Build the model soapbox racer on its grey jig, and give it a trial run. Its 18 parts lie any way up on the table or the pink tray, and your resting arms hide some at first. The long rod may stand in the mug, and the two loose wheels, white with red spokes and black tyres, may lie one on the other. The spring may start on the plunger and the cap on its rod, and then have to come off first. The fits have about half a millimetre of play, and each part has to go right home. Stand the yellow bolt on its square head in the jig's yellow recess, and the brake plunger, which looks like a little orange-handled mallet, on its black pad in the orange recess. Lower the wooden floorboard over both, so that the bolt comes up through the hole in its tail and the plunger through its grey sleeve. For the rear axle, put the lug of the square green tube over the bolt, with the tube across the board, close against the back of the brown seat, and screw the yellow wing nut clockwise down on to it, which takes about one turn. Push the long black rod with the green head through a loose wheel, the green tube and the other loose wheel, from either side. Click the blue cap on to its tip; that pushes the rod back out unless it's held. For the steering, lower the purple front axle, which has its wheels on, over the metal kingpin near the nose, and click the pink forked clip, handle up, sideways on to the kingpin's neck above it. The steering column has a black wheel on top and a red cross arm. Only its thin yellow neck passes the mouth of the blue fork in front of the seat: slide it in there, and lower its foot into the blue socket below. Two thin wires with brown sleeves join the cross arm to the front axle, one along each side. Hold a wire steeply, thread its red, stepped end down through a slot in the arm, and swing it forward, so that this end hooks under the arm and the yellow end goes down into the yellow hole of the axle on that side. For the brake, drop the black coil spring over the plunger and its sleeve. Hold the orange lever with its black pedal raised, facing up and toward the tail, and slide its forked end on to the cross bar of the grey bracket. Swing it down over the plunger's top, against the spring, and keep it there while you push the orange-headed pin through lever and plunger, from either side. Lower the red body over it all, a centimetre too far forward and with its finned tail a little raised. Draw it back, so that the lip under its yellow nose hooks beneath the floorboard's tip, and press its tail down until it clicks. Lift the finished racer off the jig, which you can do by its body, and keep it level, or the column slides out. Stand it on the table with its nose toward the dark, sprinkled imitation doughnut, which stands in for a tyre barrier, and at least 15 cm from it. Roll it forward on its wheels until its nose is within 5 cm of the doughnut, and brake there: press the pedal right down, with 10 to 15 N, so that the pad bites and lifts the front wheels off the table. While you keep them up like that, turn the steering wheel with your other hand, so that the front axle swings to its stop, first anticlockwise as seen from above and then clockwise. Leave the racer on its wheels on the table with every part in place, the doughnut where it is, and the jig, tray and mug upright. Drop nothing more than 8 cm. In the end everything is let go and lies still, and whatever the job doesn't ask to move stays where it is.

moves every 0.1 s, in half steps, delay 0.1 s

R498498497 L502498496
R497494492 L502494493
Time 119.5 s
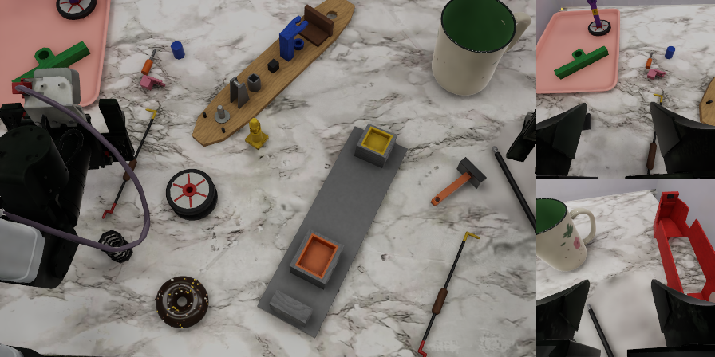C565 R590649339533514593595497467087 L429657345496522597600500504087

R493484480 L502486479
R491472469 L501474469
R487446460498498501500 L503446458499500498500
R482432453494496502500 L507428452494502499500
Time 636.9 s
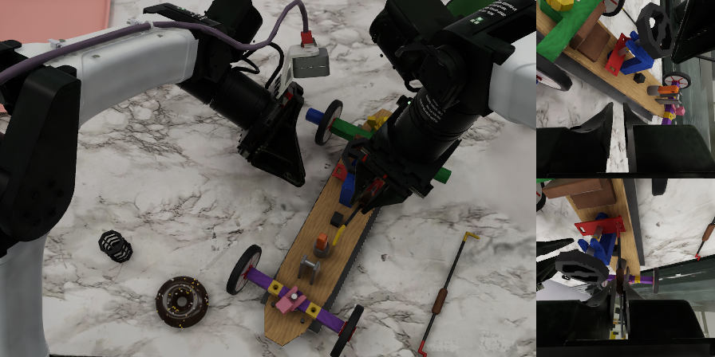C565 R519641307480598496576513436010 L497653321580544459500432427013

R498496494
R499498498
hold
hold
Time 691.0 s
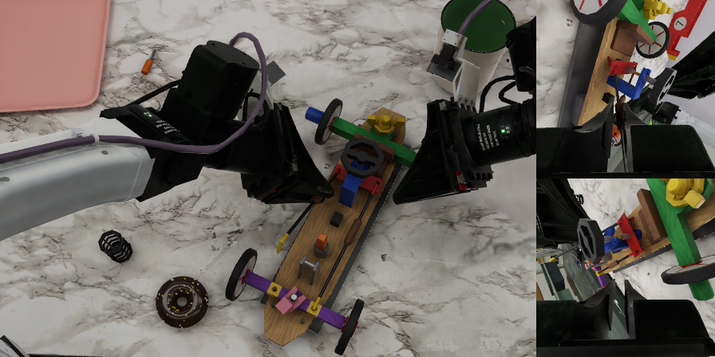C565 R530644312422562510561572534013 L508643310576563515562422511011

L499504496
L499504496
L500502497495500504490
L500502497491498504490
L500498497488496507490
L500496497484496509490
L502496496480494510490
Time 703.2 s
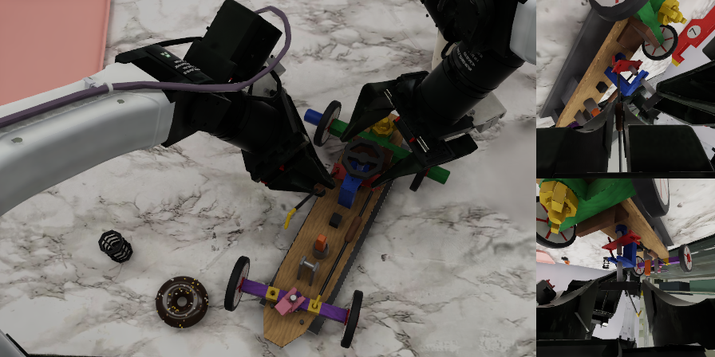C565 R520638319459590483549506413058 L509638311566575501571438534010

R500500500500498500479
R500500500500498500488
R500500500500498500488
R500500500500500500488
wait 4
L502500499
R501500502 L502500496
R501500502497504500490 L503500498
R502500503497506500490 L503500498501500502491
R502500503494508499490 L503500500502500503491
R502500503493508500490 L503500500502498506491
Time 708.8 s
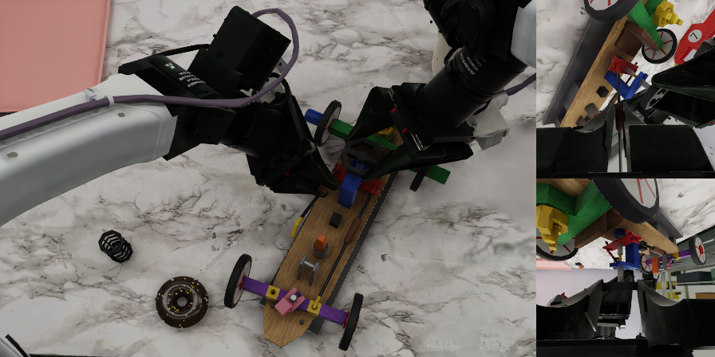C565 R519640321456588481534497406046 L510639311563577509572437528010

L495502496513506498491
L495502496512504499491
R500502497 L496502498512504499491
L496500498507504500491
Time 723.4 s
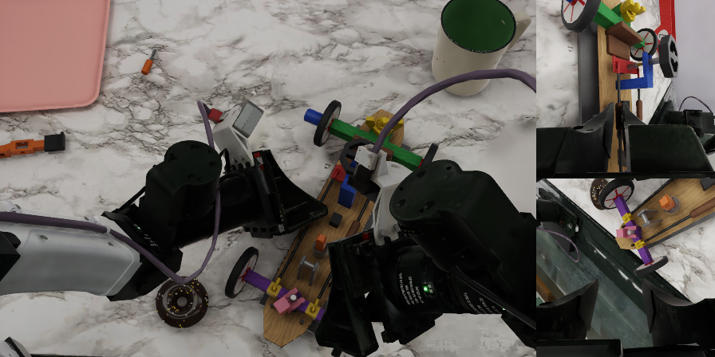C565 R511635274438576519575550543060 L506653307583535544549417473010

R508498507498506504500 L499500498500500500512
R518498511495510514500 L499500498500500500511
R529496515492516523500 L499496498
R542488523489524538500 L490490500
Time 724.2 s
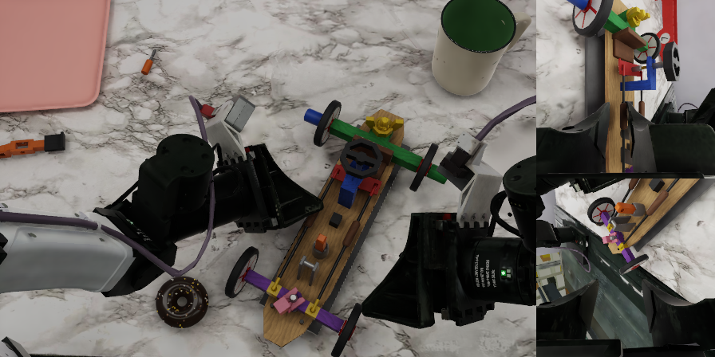C565 R523636280429564529570568521060 L503652309581536545551417475024

R524470512489514551500 L409466476485484516505
R508472501493502540500 L392480466469472529509
R499472496496496531500 L378500462456460541506
R495476496498494521500 L365524461441446552509
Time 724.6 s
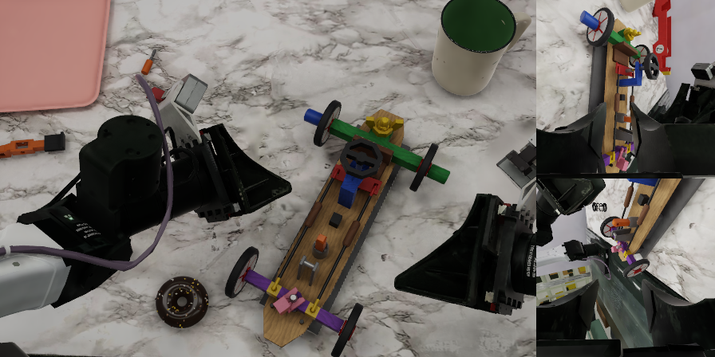C565 R529635284421550536556582508060 L492640308575540552555419482033

R492482496501494514500 L359530466433436558505
R493488498500496510500 L352538467429428561508
R494490499500498507500 L344546463427422565505
R494492499499498506500 L339552456427420565500
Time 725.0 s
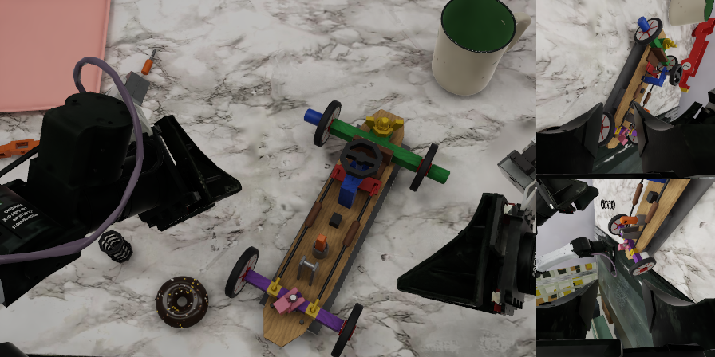C565 R529633283418546534552585508060 L477637307548568555572433519042

R496492501 L337552453429420566500
R496494501 L338560452434426562500
R497496500 L343560451439432559500
L365552454452446549500
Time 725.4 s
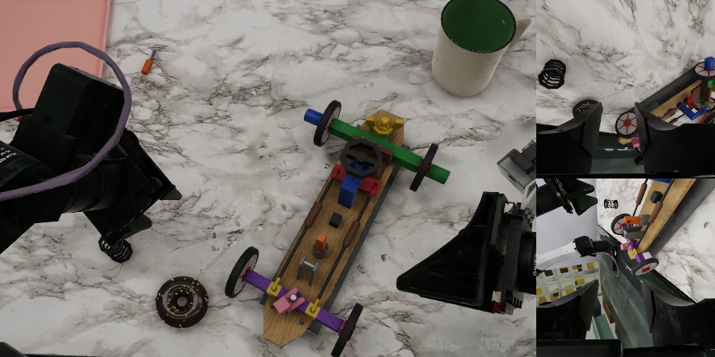C565 R528632283417544534550586509060 L460641305508591540571467562044

L388544462463456541500
L420530470475472529500
L444520479484480522500
L464510485489488516500
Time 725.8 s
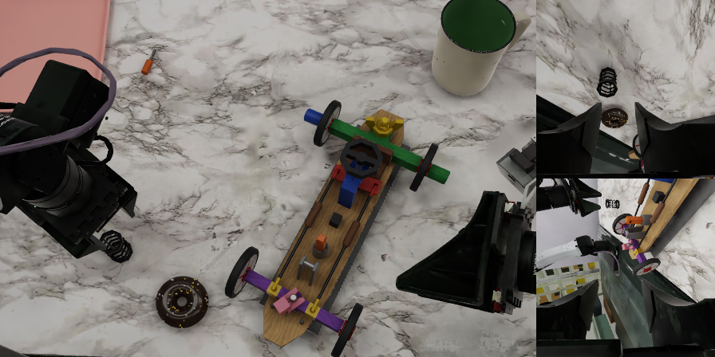C565 R528632283417544534549587509060 L447647303487597521560491580044

L478506487494492512500
L482504489496494511500
L484502489497496510500
L486502491497496510500
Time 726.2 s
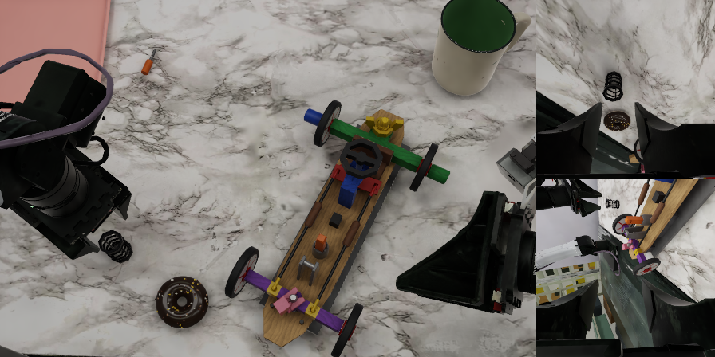C565 R528632283417544534549587509060 L445648303484597519558493581044

L487502490496496508500
L488502491498498507500
L492502493
L495502496
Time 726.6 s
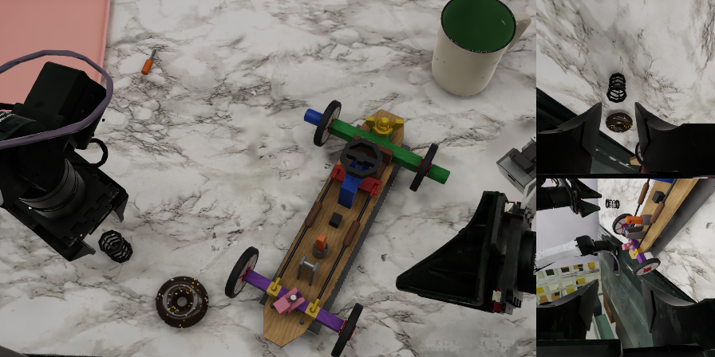C565 R528632283417544534549587509060 L444648303481596518557496582044

L498502497
hold
hold
hold
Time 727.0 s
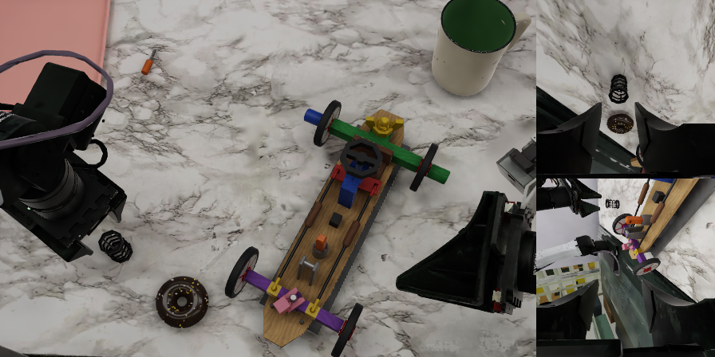C565 R528632283417544534549587509060 L443648302480596518557496582044

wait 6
L502508496500498500500
L504516495501496502500
L504528495501492502500
L503534498504490502500
L504530505507490502500
L504528509507492502500
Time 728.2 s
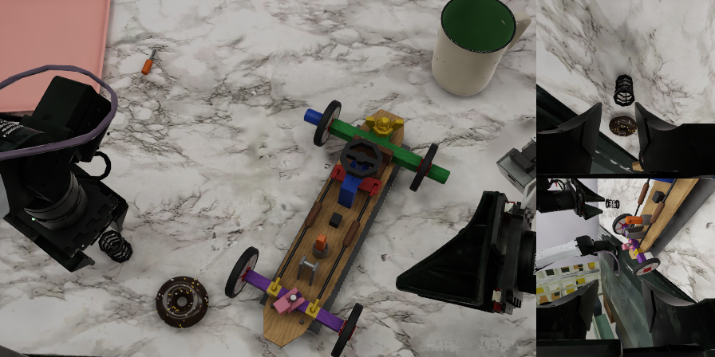C565 R528632283417544534549587509060 L443652300478596516554499584044

L505524514507494500500
L504524512506496501500
L504522509
L502524506
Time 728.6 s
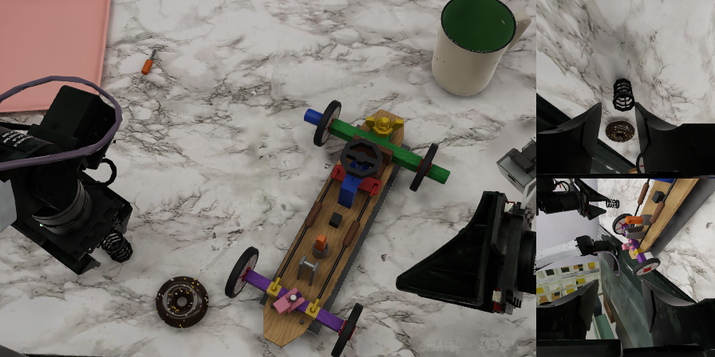C565 R528632283417544534549587509060 L444654301478596517552497585044

L502524503
L501522502
L500518500
L501512504
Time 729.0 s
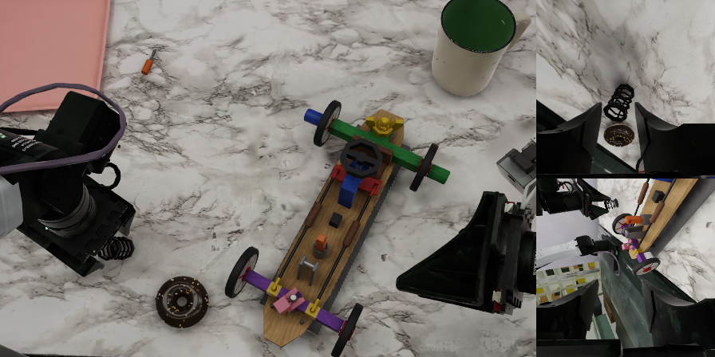C565 R528632283417544534549587509060 L444657301478596517552497586044

L503506508
L503506508
L502506506
L502506506
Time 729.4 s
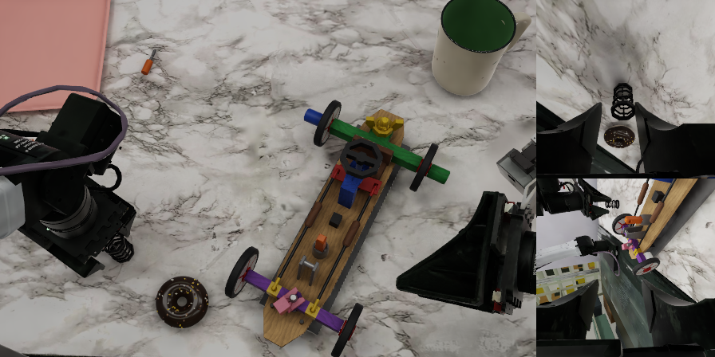C565 R528632283417544534549587509060 L444658301477596517552497586044

L501504504
hold
hold
hold
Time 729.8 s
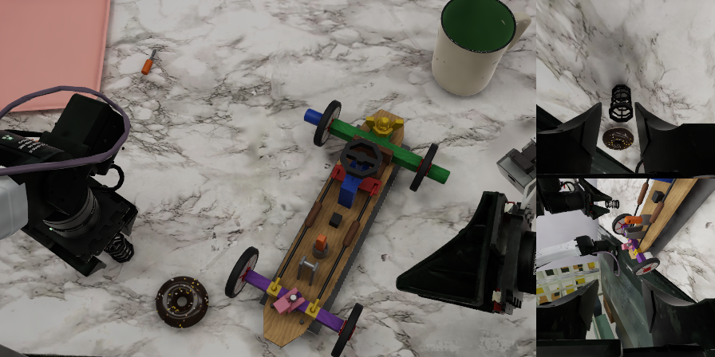C565 R528632283417544534549587509060 L444658301477596518552497586044

hold
L499500498500500500471
L500500497500500500471
L500500497500500500478
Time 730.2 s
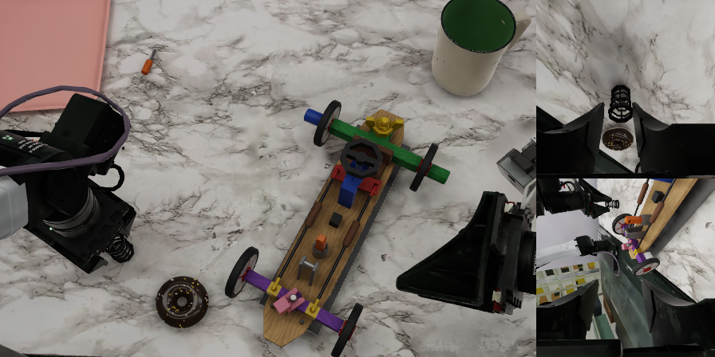C565 R528632283417544534549587509060 L444658301477596518551496586033

L500500500500500500487
L499500498500500500487
L499500498500500500487
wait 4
L500492500
L499484498
L502468499
L504450502
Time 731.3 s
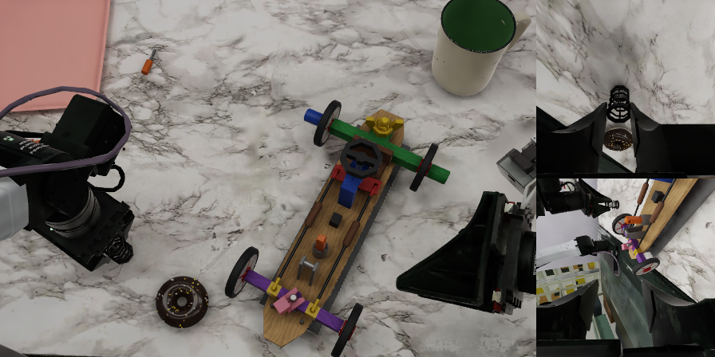C565 R528632283417544534549587509060 L444658301477596518552496586029

L514428502502506499490
L526408508503510498490
L544392505503520498490
L555384496499526498490
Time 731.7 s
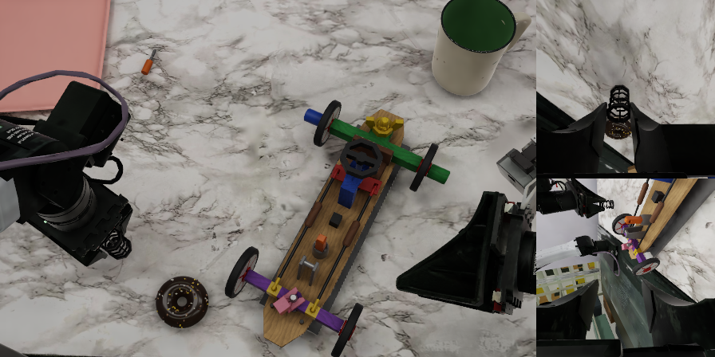C565 R528632283417544534549587509060 L446650301478595520554496584029

L571378491497536500490
L581374484494544502490
L594394482491556504490
L602414478490568507490
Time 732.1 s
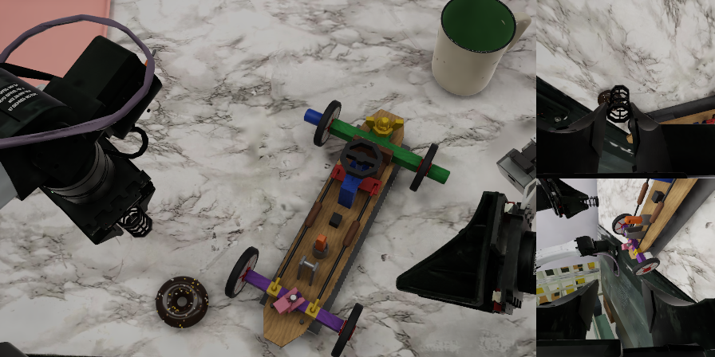C565 R528632283417544534549587509060 L458632302484595527569491572029

L610448477489584508490
L617466479490594507490
L628480484492602506490
L636486487492608503490
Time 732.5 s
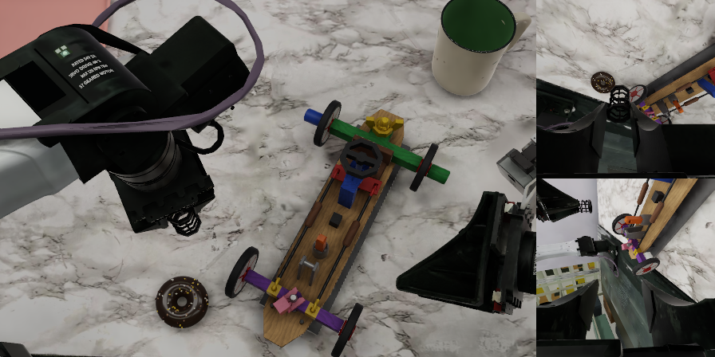C565 R528632283417544534549587509060 L473625298491595529592497540029

L644486489494608499490
L650486492495606496490
L645486496497594492490
L639486498497584492490
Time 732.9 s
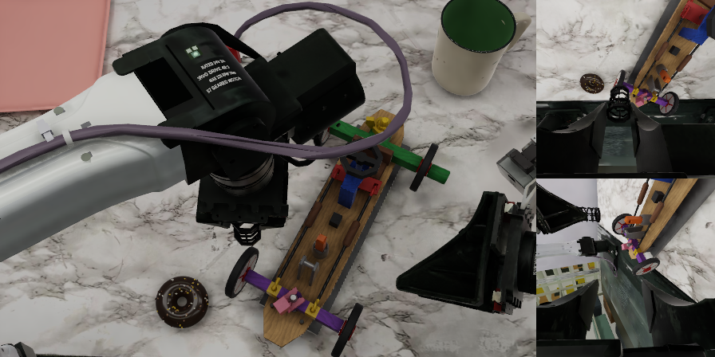C565 R528632283417544534549587509060 L490625295501596526600502492029

L610496497498566491490
L589502498498552491490
L556512495498534494490
L544514499498524491490
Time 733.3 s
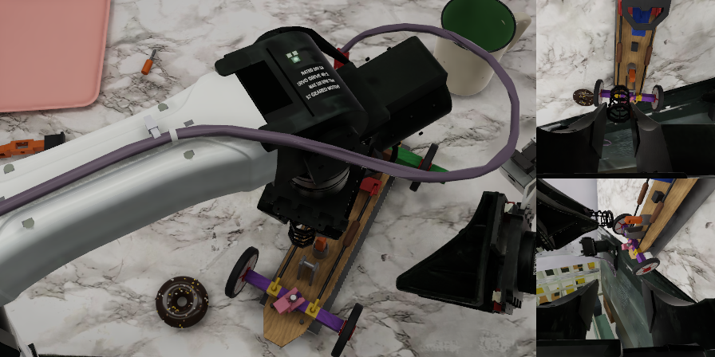C565 R528632283417544534549587509060 L502627294508597523593502463029

L537512502500514490490
L531510501499512488490
L524510499498508491490
L520506497497508492490
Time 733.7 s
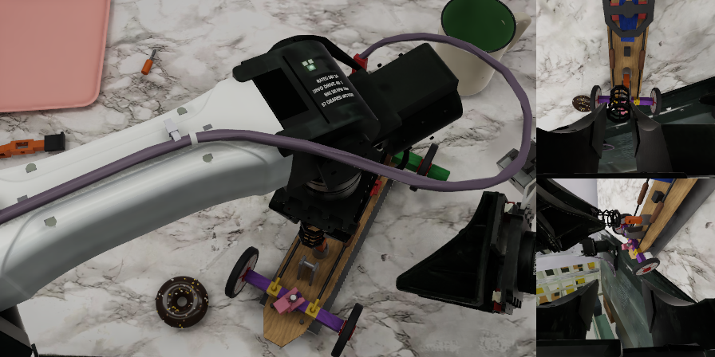C565 R528632283417544534549587509060 L504629295510597524591501458029

L520500497497508492490
L519498498497508492490
L518498497498506494490
L518498497498506494490
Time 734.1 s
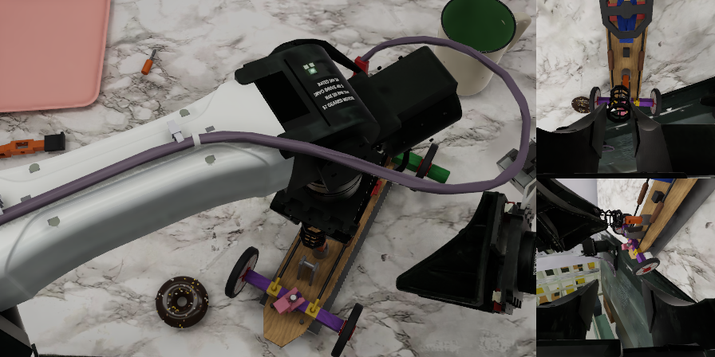C565 R528632283417544534549587509060 L504630295511597523591500458029

L516498498498506494490
L513498498499504496490
L510500500
L507498500
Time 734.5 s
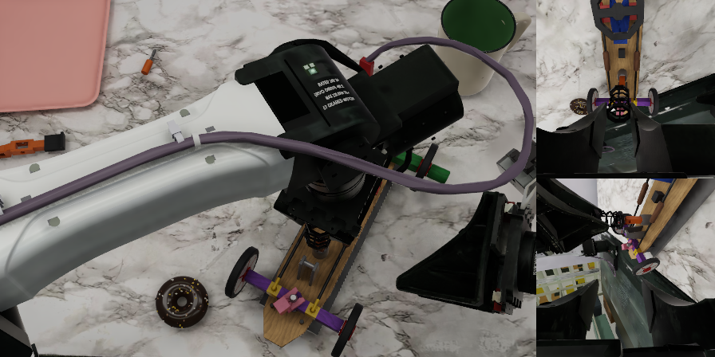C565 R528632283417544534549587509060 L505630295513597522590498456029

L504498502
hold
L501496502
L501494502
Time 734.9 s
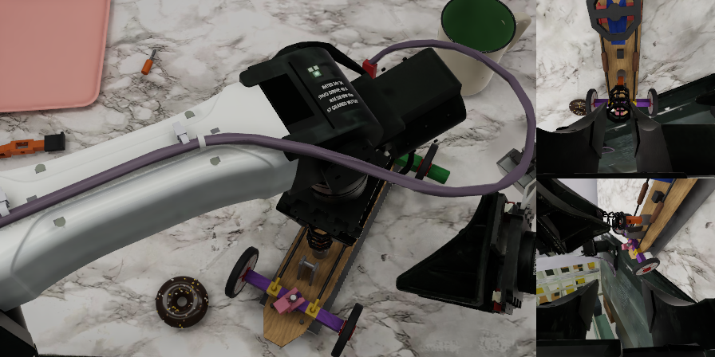C565 R528632283417544534549587509060 L506631295513597522589498455029

L501494502
L501494502
L501496502
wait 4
L500502500
L500506500500500497490
L500510500502500496490
L497516500504502495490
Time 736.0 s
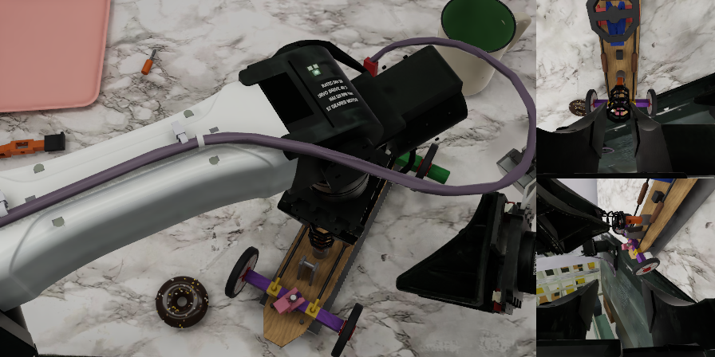C565 R528632283417544534549587509060 L506630295514596523589497455029

L493520498
L492520496
L496514498504502495490
L494514499504502495490
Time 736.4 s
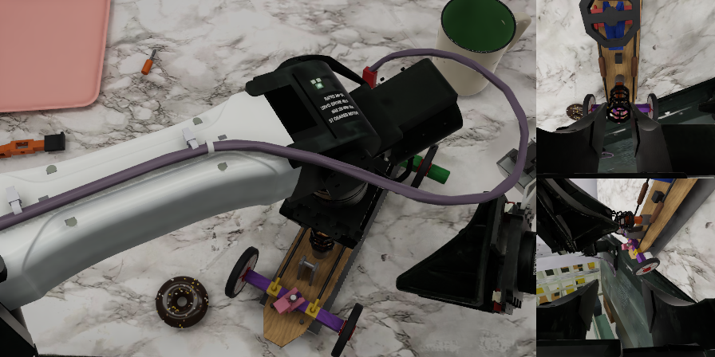C565 R528632283417544534549587509060 L507635295514596523589497455029

L493514498
L494508499
L494504499
L493504498
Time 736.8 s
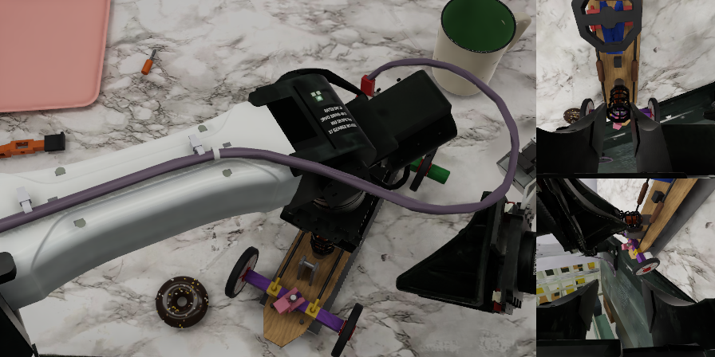C565 R528632283417544534549587509060 L507638295515596523589497455029

L490504497
L489504496
L490500497
L490498497
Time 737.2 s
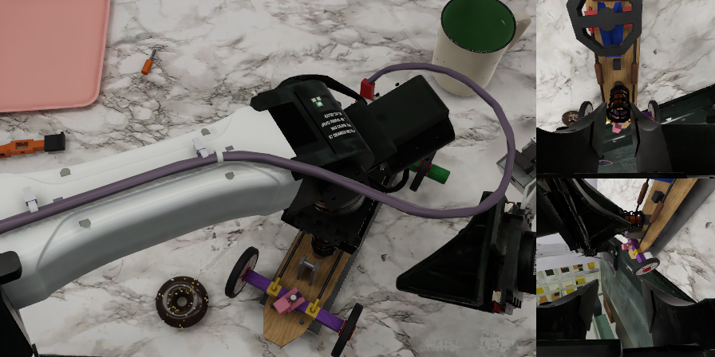C565 R528632283417544534549587509060 L507640295515596523589497455029

L489496496
L489496496
L489494496
L489494496
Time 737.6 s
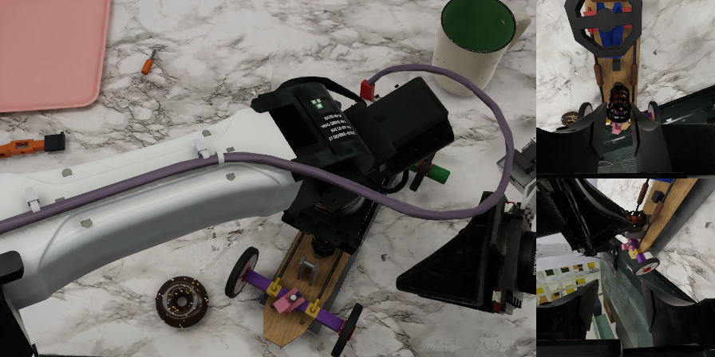C565 R528632283417544534549587509060 L507640295516596523589497455029

L490492497
L494494499
hold
L497504500
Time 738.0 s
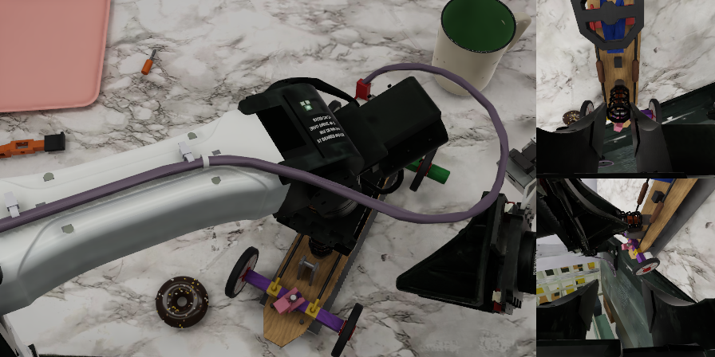C565 R528632283417544534549587509060 L506639295517596524589496454029

L497504500
hold
hold
hold
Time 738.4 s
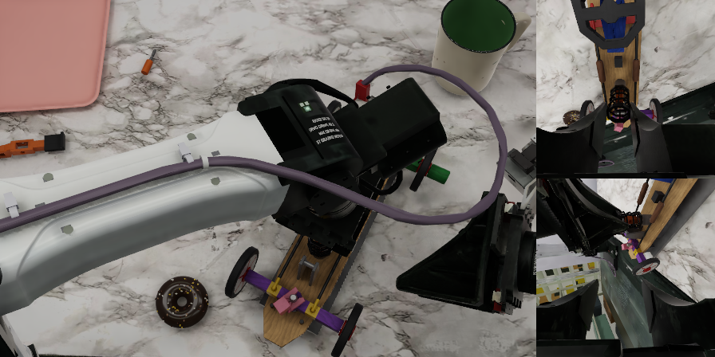C565 R528632283417544534549587509060 L506639295517596524589496454029

L500502500
L500504500
L500506500
L500508500
L500512500
L500514500
L500514500
L500512500
L501514502
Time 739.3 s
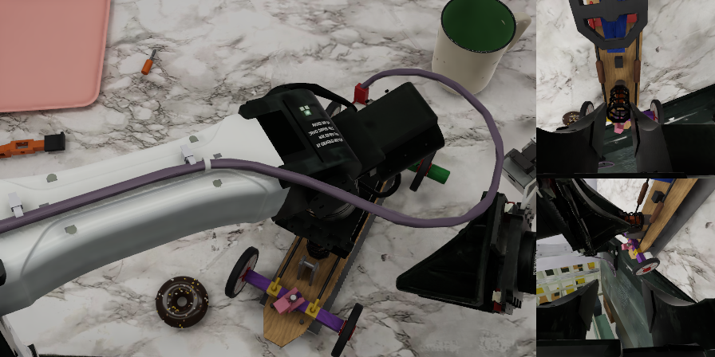C565 R528632283417544534549587509060 L505641295516596524589496454029

L501514502
L500516500
L500518500500498500490
L500518500
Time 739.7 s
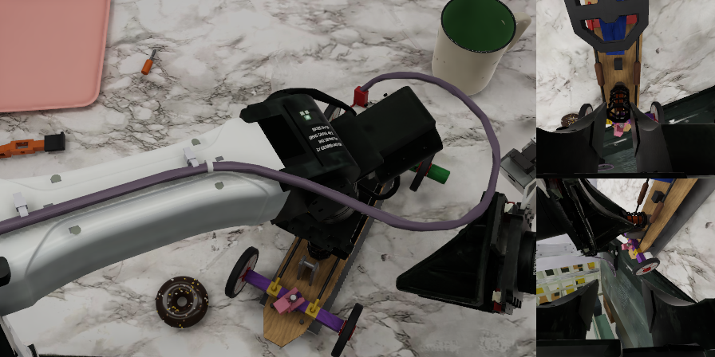C565 R528632283417544534549587509060 L506642295517595524589496454029

L497520500
L497520500
L497522500
L497518500
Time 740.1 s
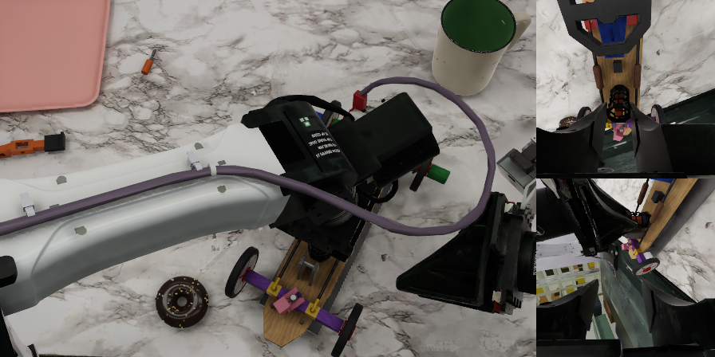C565 R528632283417544534549587509060 L506644295518595525589495454029

L497516500
L497512500
L497510500
L497510500
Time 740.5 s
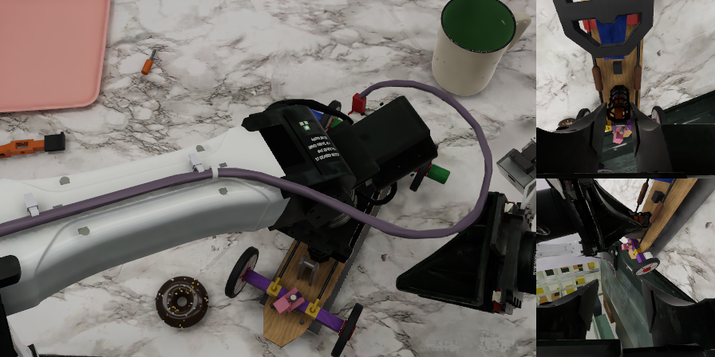C565 R528632283417544534549587509060 L506645295518595525589495454029

L497510500
L497510500
L497508500
L497508500
L497508500
L497508500
L497506500
L497506500
L497506500
L497504500
hold
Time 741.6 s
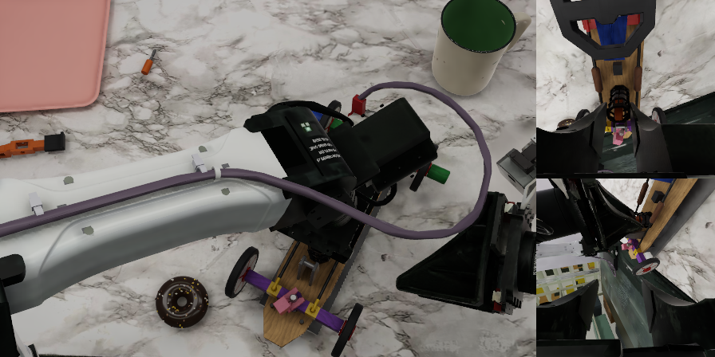C565 R528632283417544534549587509061 L506646295517595525589495454029

hold
hold
L497502500501500502514
L497502500501500502512
L497502500501500502510
